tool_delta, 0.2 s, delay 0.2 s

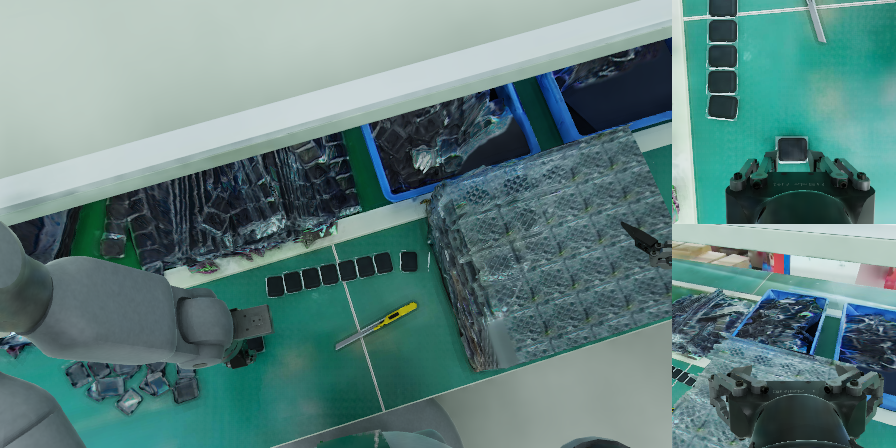R 419 828 253, -45 58 67, 82 -3 58, 102. L -146 1140 92, 13 99 3, 21 0 -98, 35. Camera 1157, 0 97 26, 100 0 0

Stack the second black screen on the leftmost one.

L500500500500501500515
